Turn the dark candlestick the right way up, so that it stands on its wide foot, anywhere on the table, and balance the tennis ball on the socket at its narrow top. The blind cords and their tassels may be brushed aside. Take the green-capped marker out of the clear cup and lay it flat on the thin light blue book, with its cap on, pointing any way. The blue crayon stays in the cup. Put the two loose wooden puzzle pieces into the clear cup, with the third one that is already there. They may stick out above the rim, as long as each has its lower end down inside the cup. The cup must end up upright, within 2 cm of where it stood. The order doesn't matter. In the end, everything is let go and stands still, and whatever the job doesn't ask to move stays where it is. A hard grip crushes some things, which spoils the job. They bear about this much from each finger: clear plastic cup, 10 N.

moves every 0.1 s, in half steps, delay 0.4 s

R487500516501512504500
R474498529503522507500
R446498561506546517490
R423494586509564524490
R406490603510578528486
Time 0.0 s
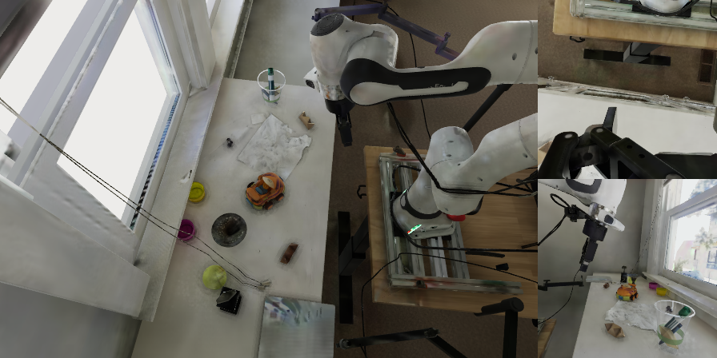C564 R551704386528595487500487401089e644627360

R398488611513584529494
R393488613517588528488
R391488613518588525493
R391490613521588522488
R391490613522588519494
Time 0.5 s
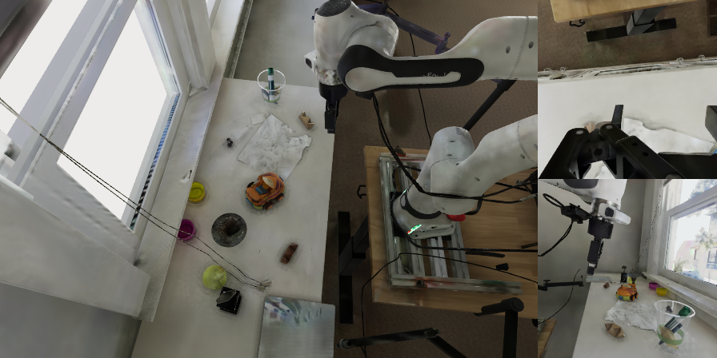C564 R539704401509599488467492406072e641627360

R391490615527586515488
R393490619530586512493
R394490623534586506488
R393492625536586504493
R395504625535582502488
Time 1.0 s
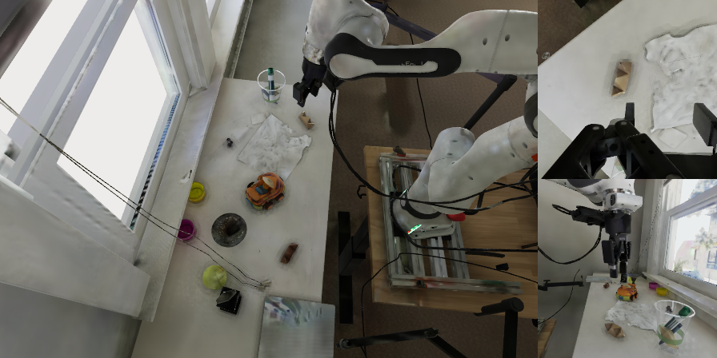C564 R521703421490599502424493436057e631625360

R397518624532578501494
R422534600523556500495
R445544576515536499500
R468532551508520499500
R482512532506510500500
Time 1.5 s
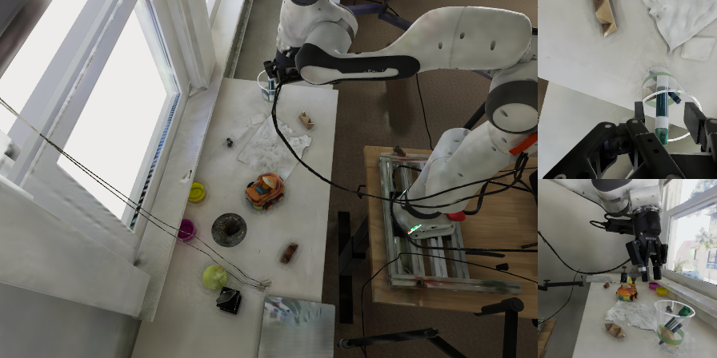C564 R506702439493596525403499476040e616624364

R490494519504506500500
R494486513505504502500
R495486510
R497490510
R498492507
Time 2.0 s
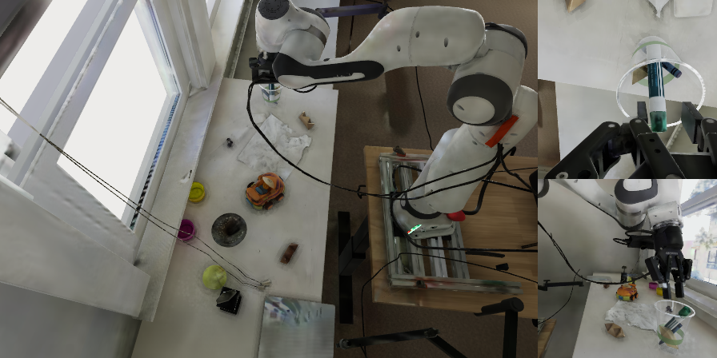C564 R498710449500595533400501495038e602626370

R500496504
hold
hold
hold
hold
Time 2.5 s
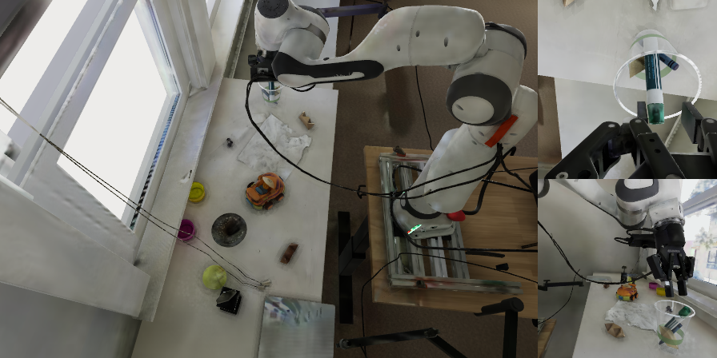C564 R497708450499594534400500497038e602626370

R501516502500494500495
R503532503500490500495
R505556507499486498493
R508574510499484498500
R509574512499486498500
R509566512499490498500
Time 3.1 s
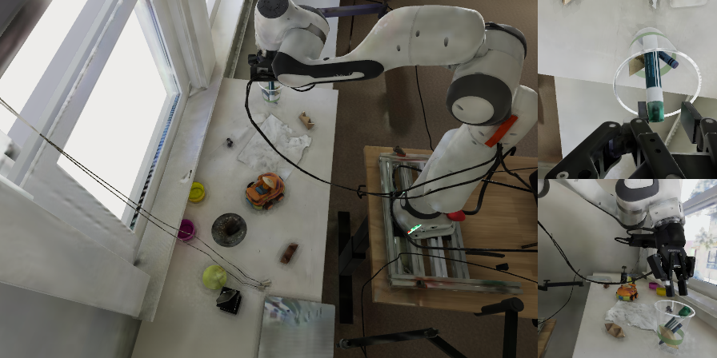C564 R497708451499594535400500496033e602627370

R508548510499492498500
R507534508497494499500
R507520506497494499500
R506512504
R505508502
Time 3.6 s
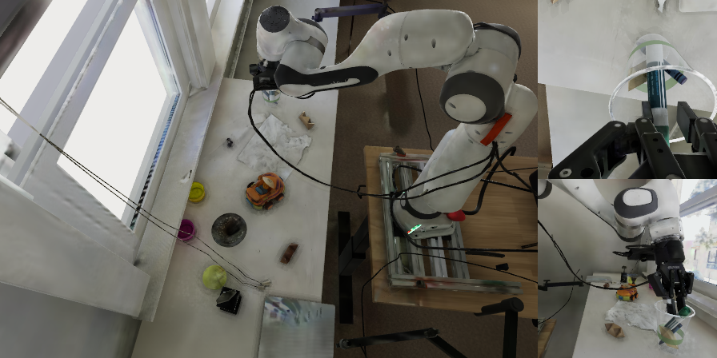C564 R497720452498594535400500492030e600627372

R504506500
R504506500
R504506500
R506506500
R503506497
R502504493
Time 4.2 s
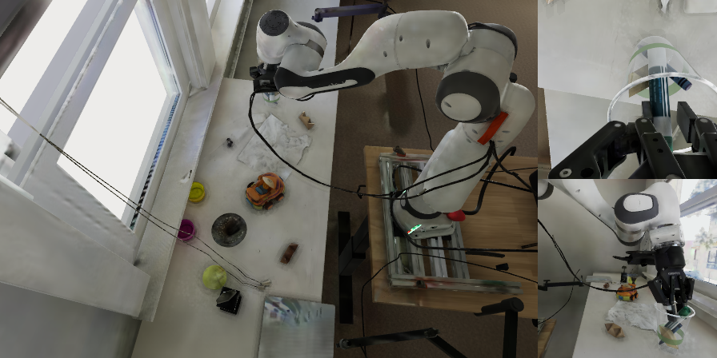C564 R497722453498594535400501492030e599628372

R499500492
R497498493
R498498494
R501496497
hold
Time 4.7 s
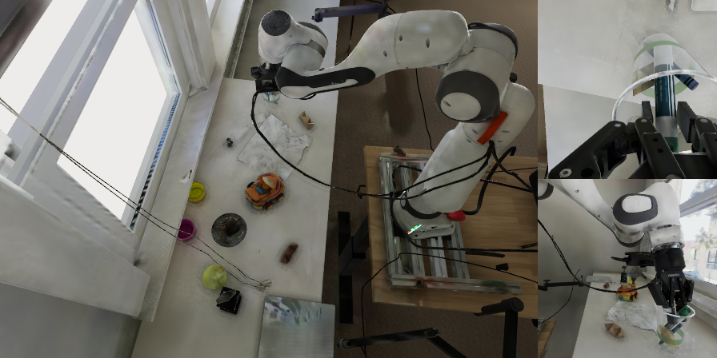C564 R498723454498594534401501490030e599628373

R502496499
hold
hold
hold
hold
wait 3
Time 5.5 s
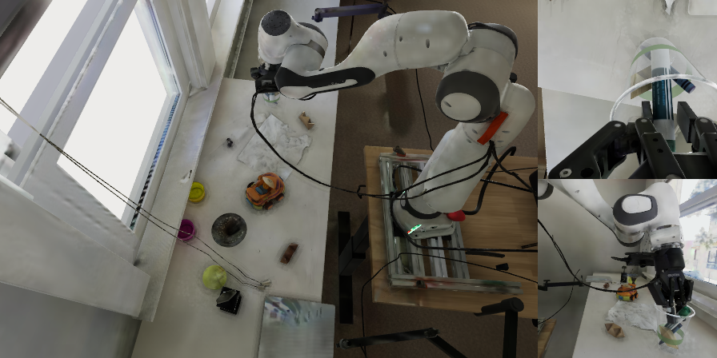C564 R498723453497594534401501490030e599628372

hold
R502502499500500500470
R502502499500500500470
R502502499500500500473
R502502499500500500481
R502500499500500500481
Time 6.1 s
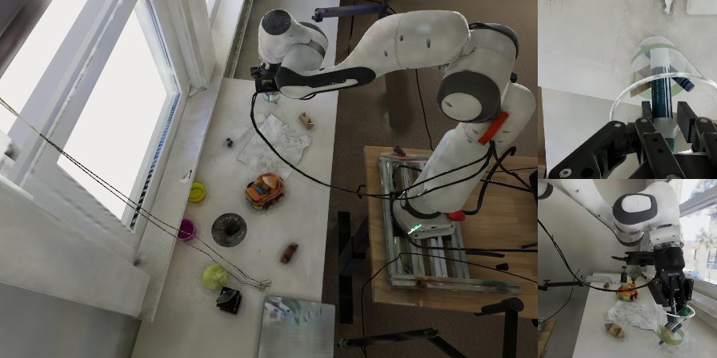C564 R498722453497594534401500490027e599628372

R502500499500500500481
hold
hold
hold
hold
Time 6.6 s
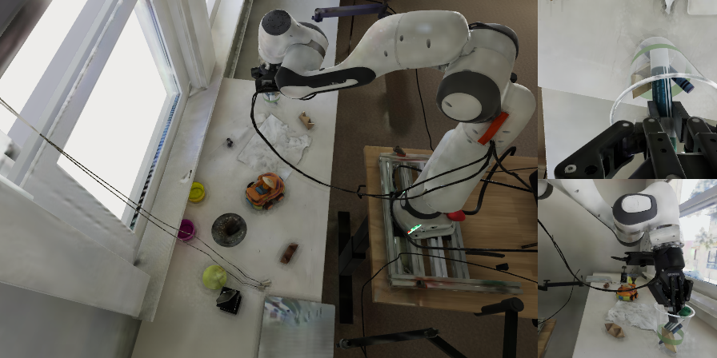C564 R498722453497594534401501490019e600627372

R500480500
R500458500
R500408500
R500366500
R498330488
R495314476497502499490
R496370420488502496490
R497430371479504495490
R496492335474504495490
R499524321473506495490
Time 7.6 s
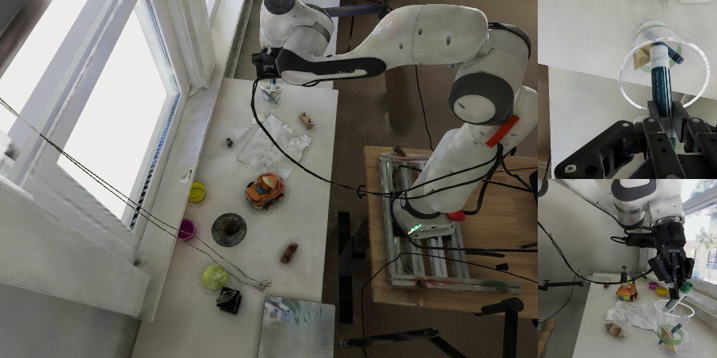C564 R499701452496594534401500490019e605626369

R505538319473510495490
R511542319473512495490
R516538319473514495490
R518536318473514497490
R518534318475514496490
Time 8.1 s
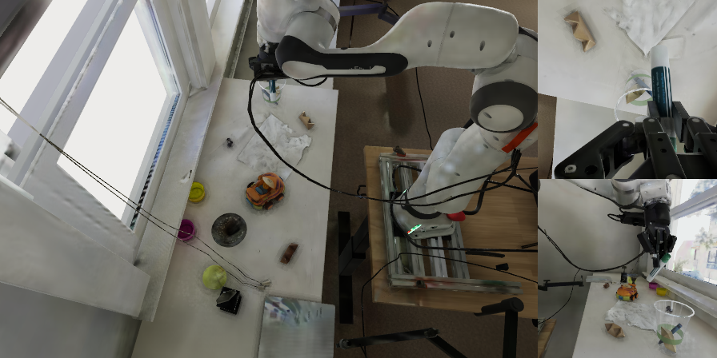C564 R498695423498598518401500489019e611624364

R518534318475514496490
R518534318475514496490
R516534319473514497490
R514534320473514497490
R510534321474514499490
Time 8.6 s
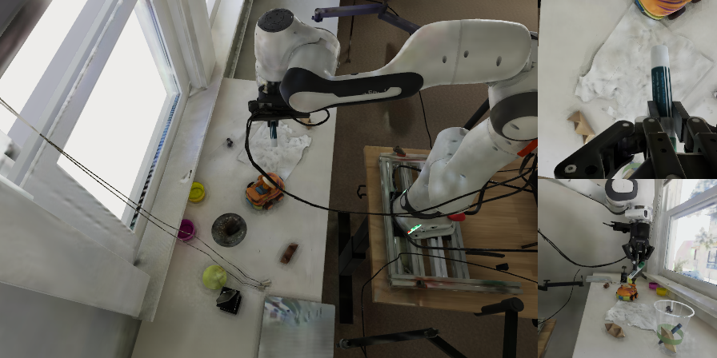C564 R499703388500600500400500492019e616624360

R506536323474514499490
R504536323475514501490
R503536324475514501490
R500536323475514501490
R500536323474514499490
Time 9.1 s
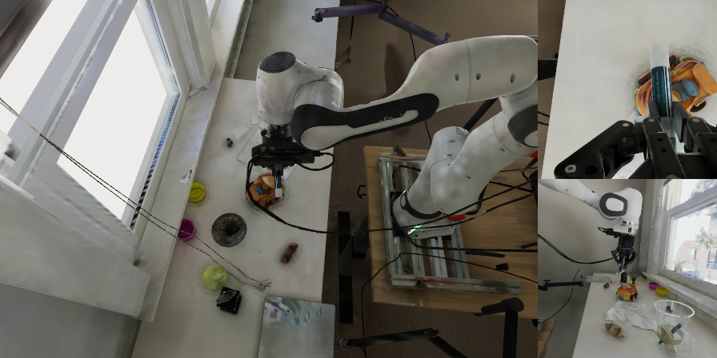C564 R502709351502598480400501495019e619624357

R499536321474514499490
R497538320474514499490
R492540319474514499490
R492542317473514497490
R491544316473514497490
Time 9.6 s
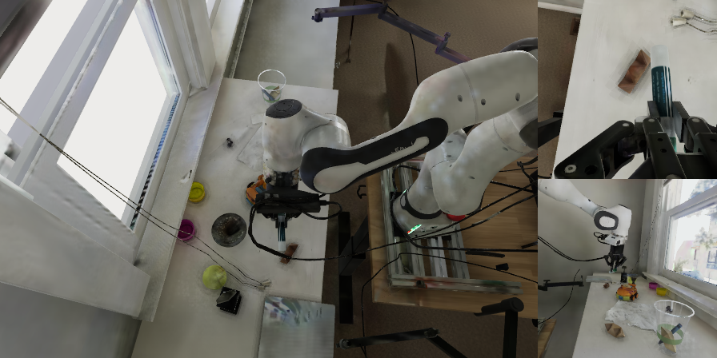C564 R504716317500593463400500498019e619624355

R488552330475514496490
R487560345479512495490
R484568384485510495490
R481572415490508495490
R477562444492506496490
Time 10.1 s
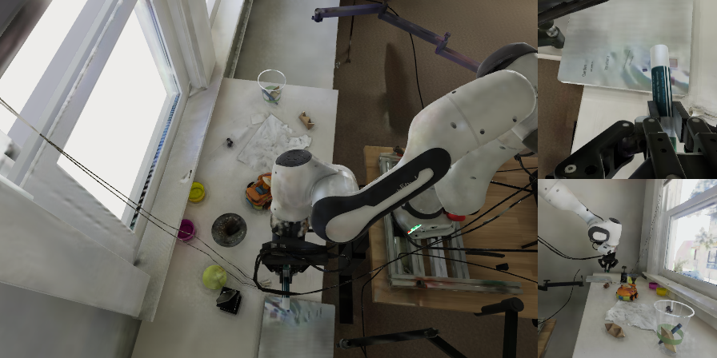C564 R506722283497585447400498502019e614624353

R475552460495504498490
R475538469
R476526470
R477514472
R479504474
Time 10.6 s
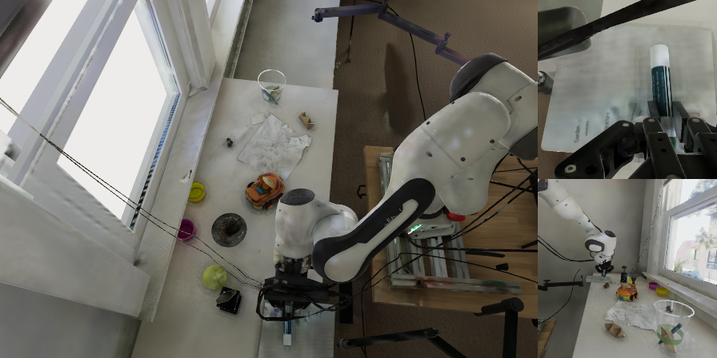C564 R507735269497582443400500506019e605626350

R481500477
R481500477
R482500479
R482500479
R484502480
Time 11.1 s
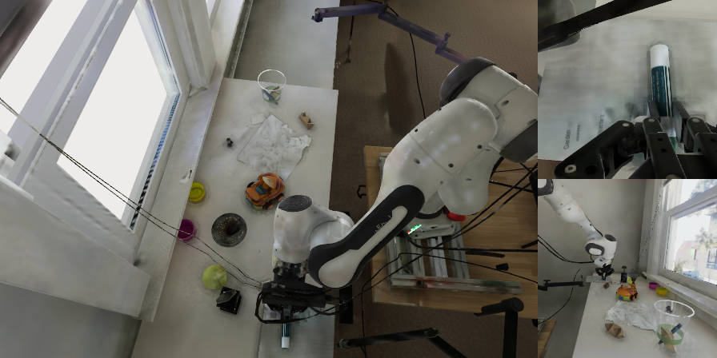C564 R506738268497582443400500506019e601627349

R489502487
R493502492
R497502499
hold
R501500504
R501500504
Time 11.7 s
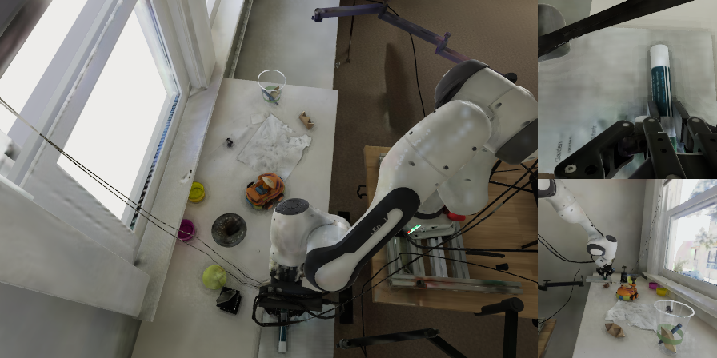C564 R504738265496581441400500507019e599627349

R503500503
R503500503
R503500503
R503500503
R503500503
R503500503
R503500503
R503500503
R503500503
R503500503
R503500503
R503500503
R503500503500500500514
R503500503500500500513
R503500503500500500513
R503500503500500500506
hold
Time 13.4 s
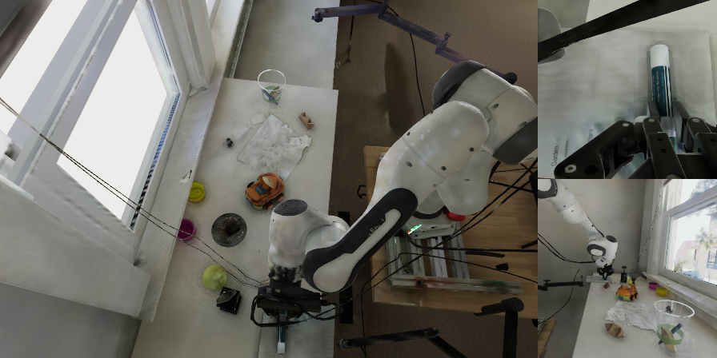C564 R504738265496581441400501507019e598628348

hold
hold
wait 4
R499478503
R499456503
R506432540496510501500
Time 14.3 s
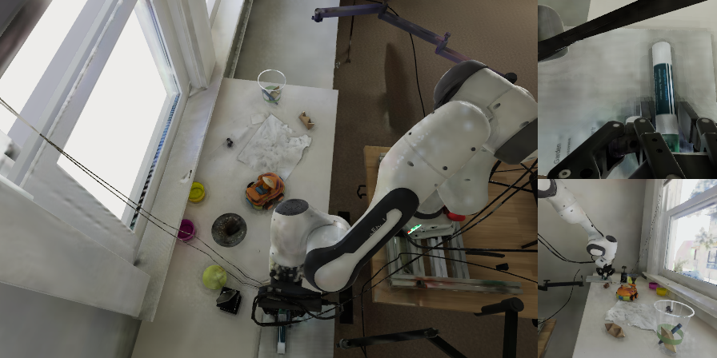C564 R504738265496581441400501507032e600627349

R515414575494518500500
R529426624489530500505
R542444657485538499505
R552464679484544502506
R557474686482544504500
R555484676484542508500
R552488662484540508500
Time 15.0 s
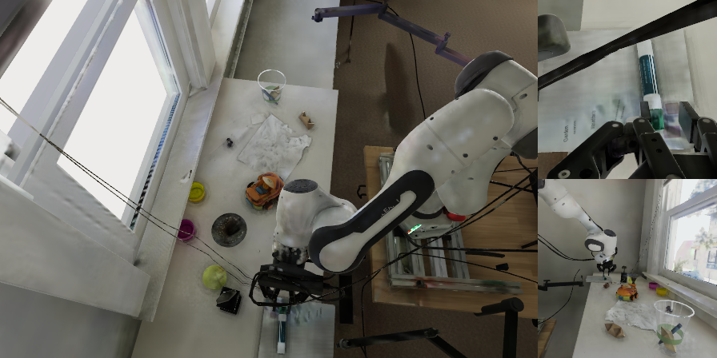C564 R504728279486578439402500522037e613625352

R536506608486526509500
R521520561490516508500
R508518521494506507500
R497510503
R490500495
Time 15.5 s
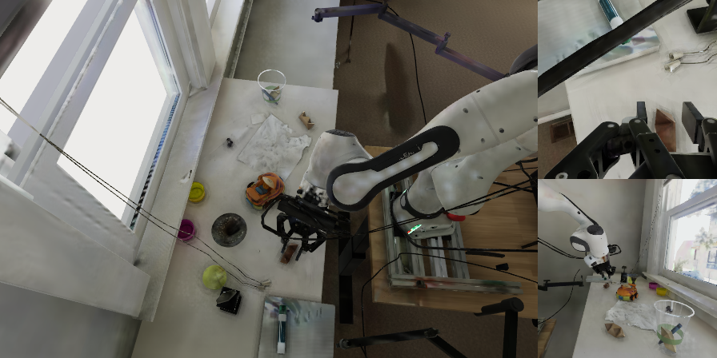C564 R511728312467572439413502550039e634625356

R487494494
R486492492
R488492492
R488492492
R489494493
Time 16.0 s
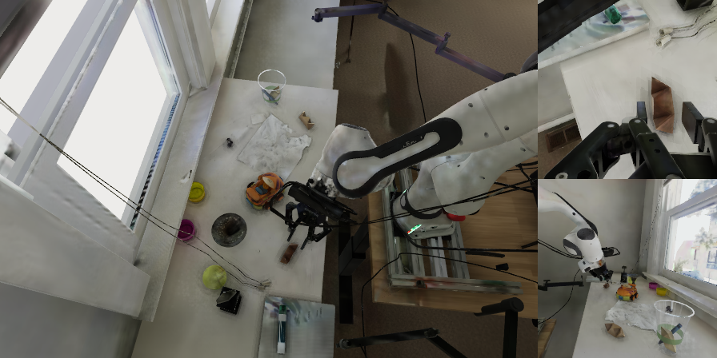C564 R514731315463570439415502553039e638626356

R490496495
R490500497
R493502498
R497504499
hold
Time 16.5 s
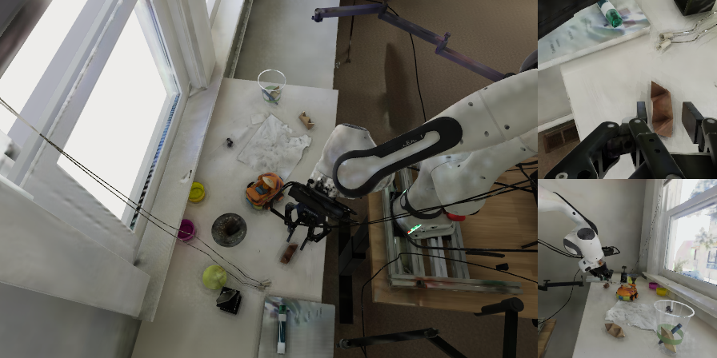C564 R513730314463569439415500552039e638626357

hold
hold
hold
hold
hold
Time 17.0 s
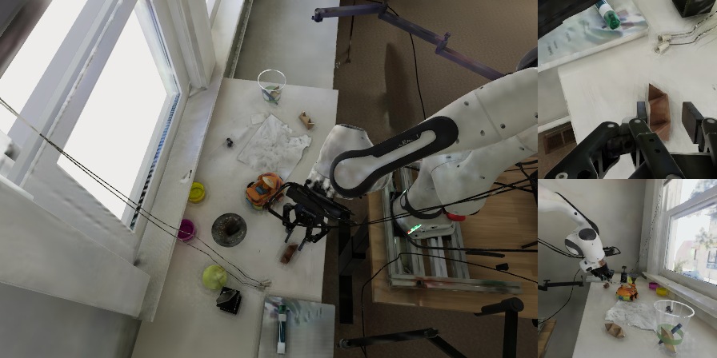C564 R512730314463570438415501552039e636625357

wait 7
R497508497
R493518494
R491534488
R488550485502498499500
R488556485
R486554486
R484544487
R485536489
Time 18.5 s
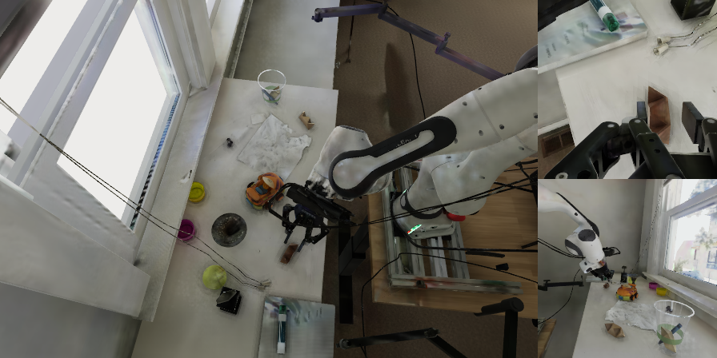C564 R511732313462568438415500552039e634625357

R488524490
R489518493
R492512495
R492510495
R494508496
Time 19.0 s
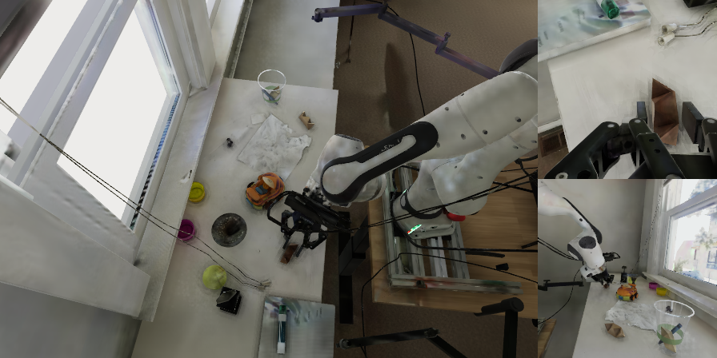C564 R510738312462569438414500552039e628624357

R494510496
R494508496
R495508498
R496504500
hold
hold
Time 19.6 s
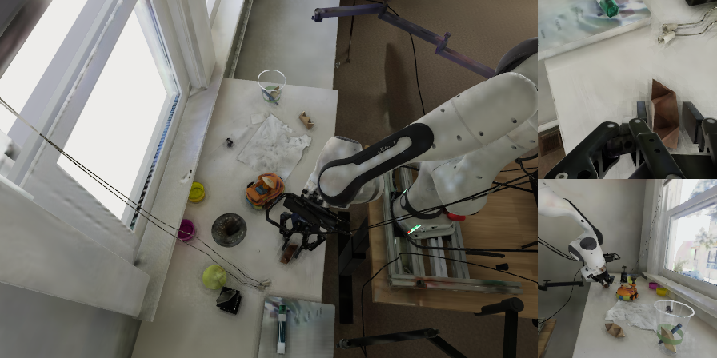C564 R510739311463569438414500552039e626624357

hold
R501498504
R501498504
R501498504
hold
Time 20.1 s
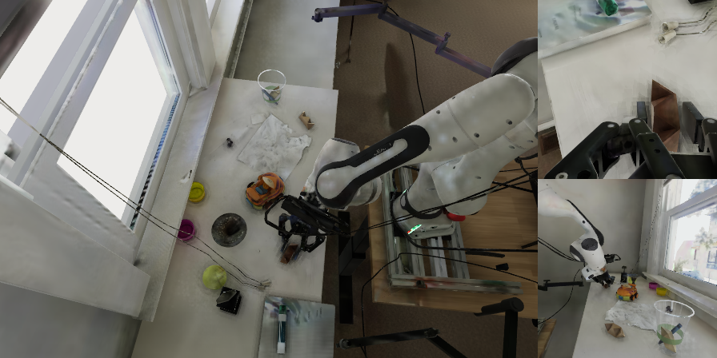C564 R509740311463570438414500551039e624624356

hold
hold
R504498499
R504498499
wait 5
R503498501500500500461
R503498501499500498461
R504500500499500498464
R504500500499498498474
R504502499499498498479
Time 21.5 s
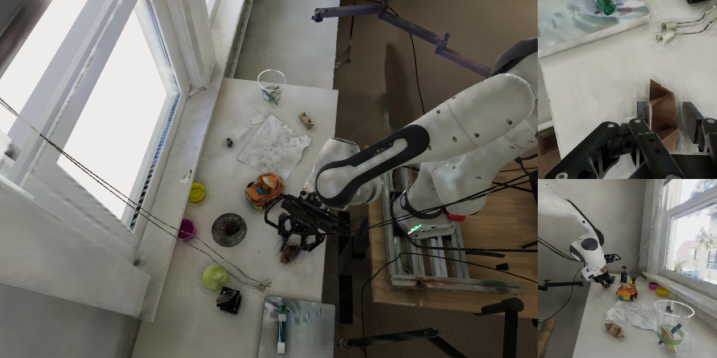C564 R509740311463570439414500552036e624624356

R504502499499498498479
R502502499499500498479
hold
hold
hold
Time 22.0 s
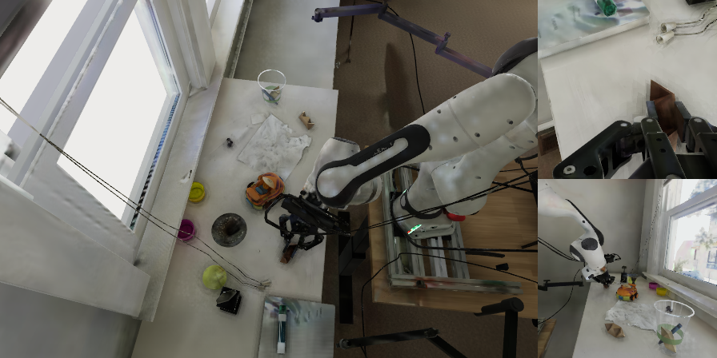C564 R509739311463569438414500551022e625624356

hold
R503478503
R503456503
R502414529504494499490
R501380553507488497490
R494380605515476494490
R485392644521466492490
R480418674526458490490
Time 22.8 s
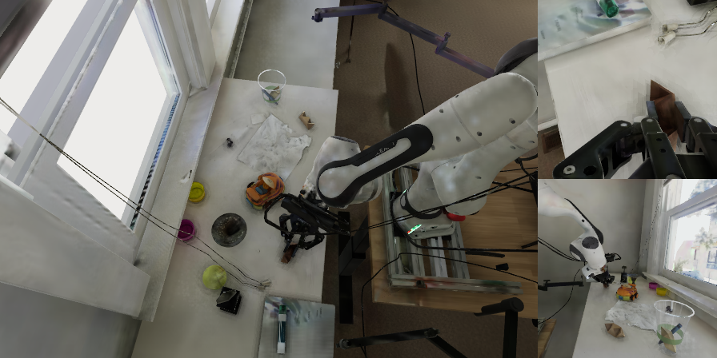C564 R510737311466571438413501550022e628624356

R471440686530454489490
R461456687533450490490
R454466686534444494490
R448472686535440496490
R444474687535438497490
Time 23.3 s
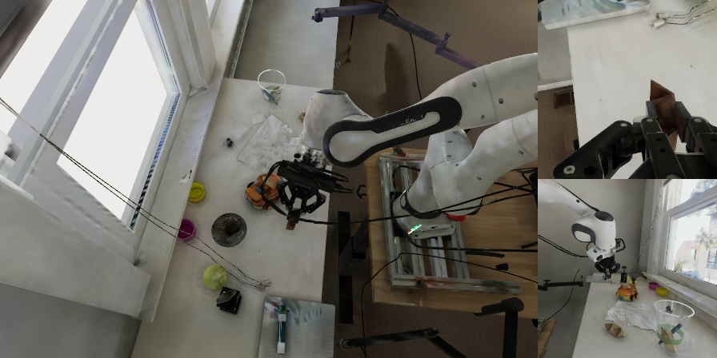C564 R512719337483581445405500530022e635625357

R443472690534438500490
R441470691535438502490
R443470690534438505490
R443470690533436507490
R445468689532436512490
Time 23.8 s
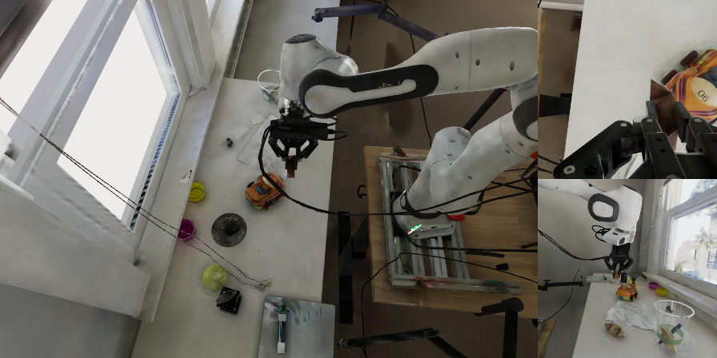C564 R511712373501593464400500498022e623624361

R445468691533436513490
R445468691532436516490
R442468693533434520490
R440474687532436522490
R440480682530438523490
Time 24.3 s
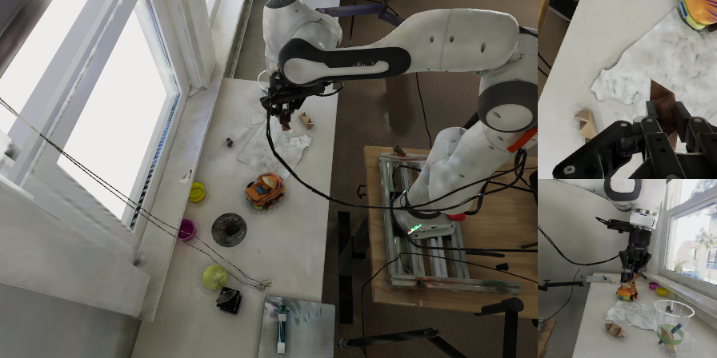C564 R507706409506599488407501464022e611624366

R445504638522450518490
R449526598518462513490
R450528555512474508490
R452522526508480505490
R457512512506486504490
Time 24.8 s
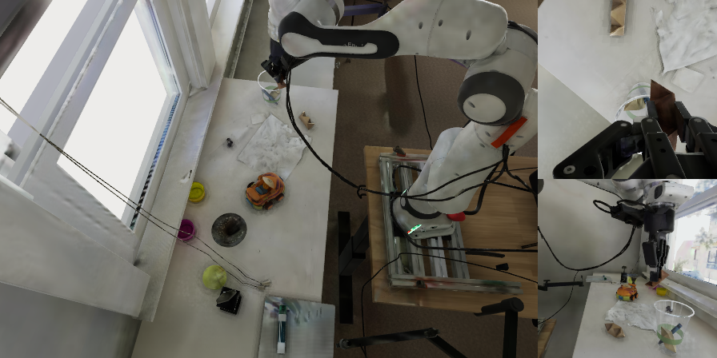C564 R505701442495600506423500436022e607625370

R460504508504488505490
R462502508504488505490
R462500508504488505490
R465502504503490503490
R473502502501494502490
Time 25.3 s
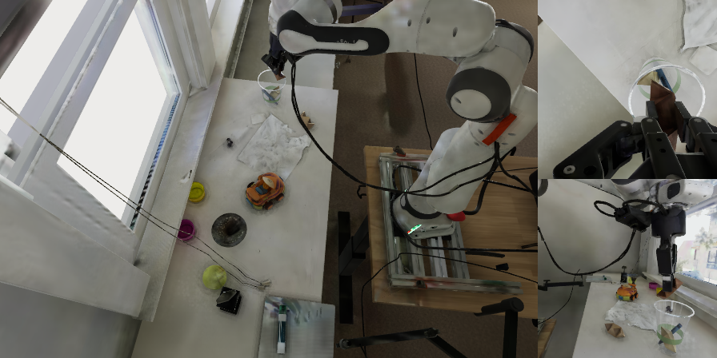C564 R503704448493599509427501432022e604626372

R481502501
R492502501
hold
hold
R503498497
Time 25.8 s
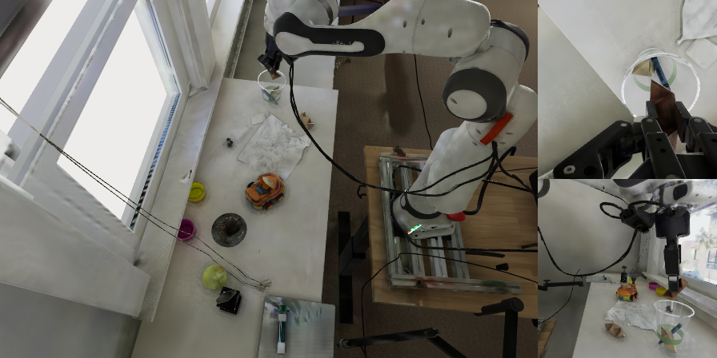C564 R499704449491599511431502428022e602627372

R502498495
R502498495
R502498495
R503498497
R505498496
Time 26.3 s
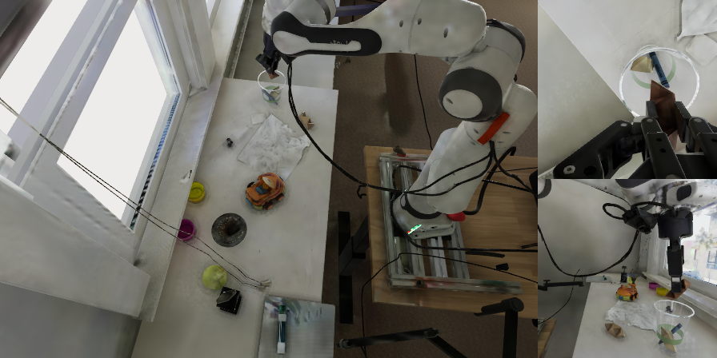C564 R498705450491599510431501428022e601627373

R505498496
R505498496
R505498496
R505498496
R505500496
R505500496
R505502496
R505504496
R503504497
R503502497
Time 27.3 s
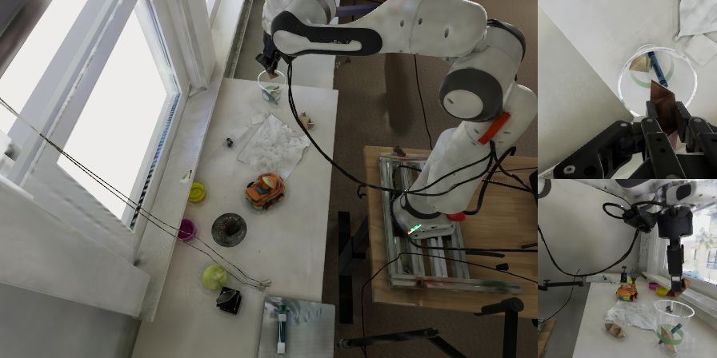C564 R498704450490599510431500428022e601627372

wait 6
R501518502
R500536500
R500560500
R497576503
R494574507
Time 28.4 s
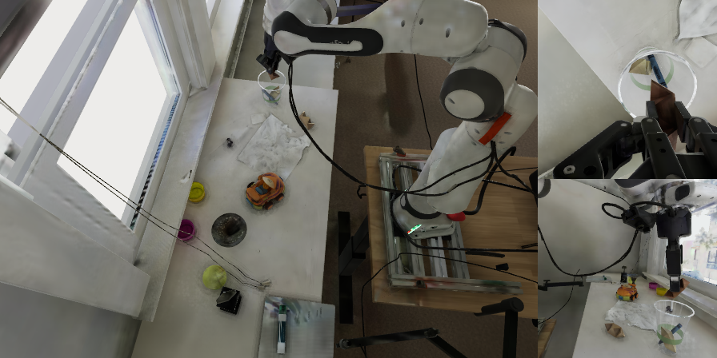C564 R499705449491599510431500428022e601627372

R490568508
R488552509
R487542511
R485526512
R485516512
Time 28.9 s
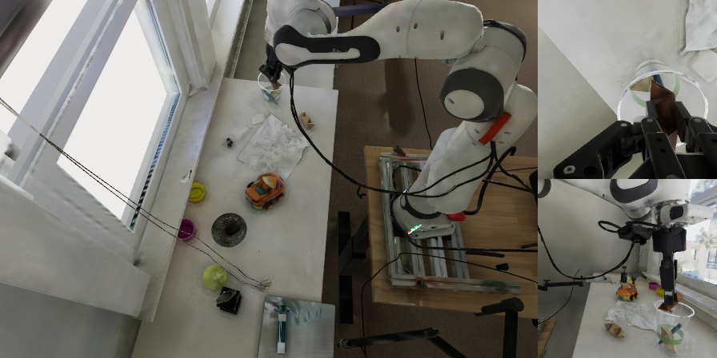C564 R501715447492599508431501428021e601627372

R483510513
R483508513
R483508513
R483508513
R487508511
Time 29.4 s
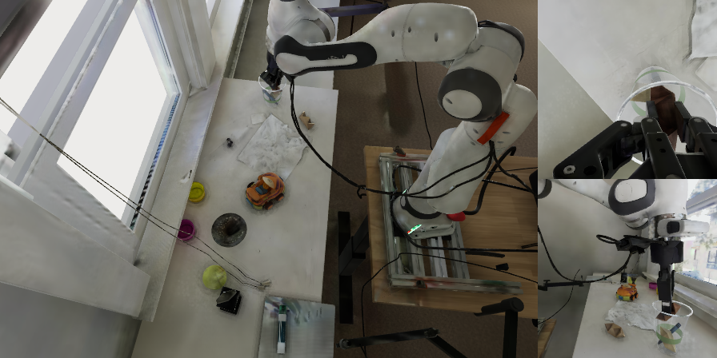C564 R501720447492599509431501428021e601627373

R490506508
R494502507
R497498503
R497496503
R499494503
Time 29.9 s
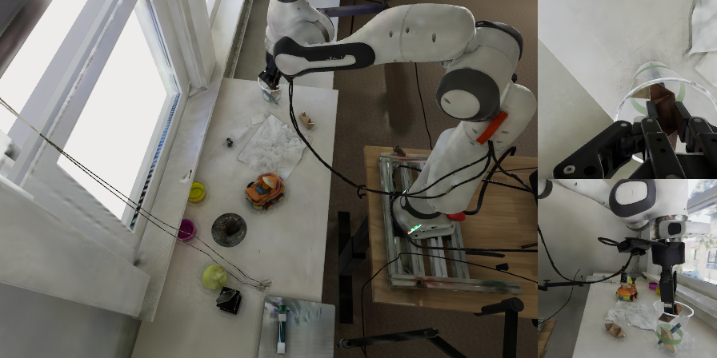C564 R499721448491599510431501428021e600627373

R498496501
hold
hold
hold
hold
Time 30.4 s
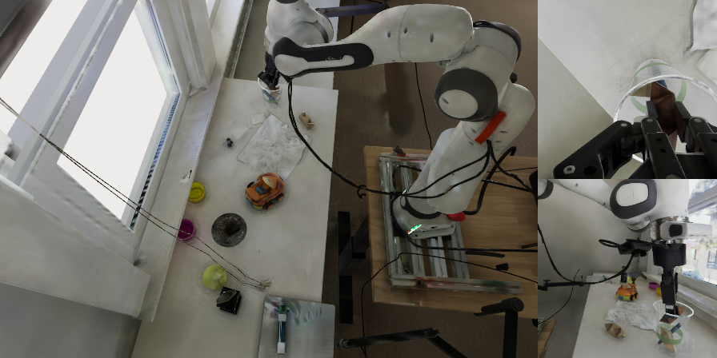C564 R499721449490599510431500428021e599628373

R502500499500500500514
R502500499500500500510
R502500499500500500510
hold
hold
hold
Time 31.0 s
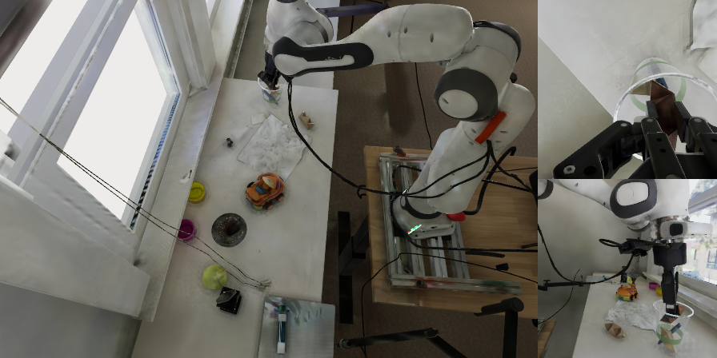C564 R499721449490599510431500428028e599628373

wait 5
R500478500
R500458500
R517418489493506492500
R536384476486510484500
R572406452468520471505
R599442433456530461505
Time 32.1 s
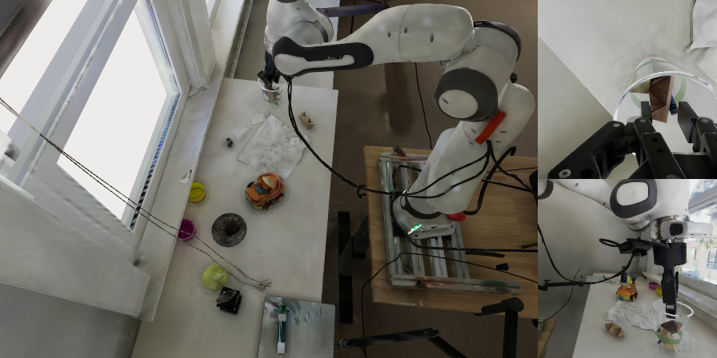C564 R498719449490599510431500428032e600627373

R613514426445534456507
R614572428442536453500
R597612438447534460505
R582634446453530464500
R557620459468520476500
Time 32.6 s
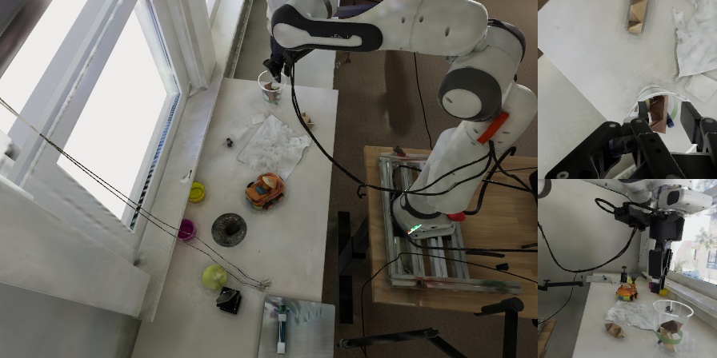C564 R512706439507599490423499437037e600628374

R539594468479514484500
R520552480491508493500
R508520488497506499500
R503502497
hold
